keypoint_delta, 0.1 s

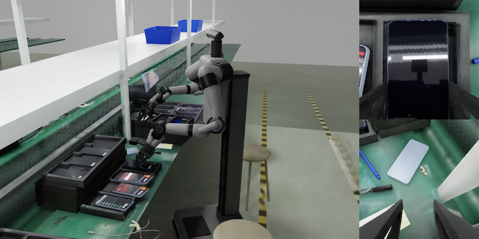R -245 721 1964, -50 65 -56, -77 -4 64, 39. L -211 826 1581, -47 88 12, 26 1 97, 76. Base. Camera 883, 0 34 94, 100 0 0

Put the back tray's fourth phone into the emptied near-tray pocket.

R500500500504501497497500503 L498503498491497484500496516 B500500500
